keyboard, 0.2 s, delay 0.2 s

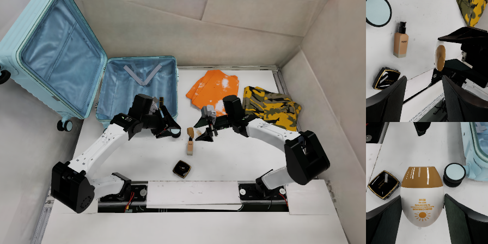R 57 784 423, -95 30 -10, -10 1 100, 61. L -47 747 417, 64 67 37, 68 -72 14, 54. Camera 927, -1 85 52, 100 1 0

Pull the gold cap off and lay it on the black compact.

R> x13 L> d5 f5 w1
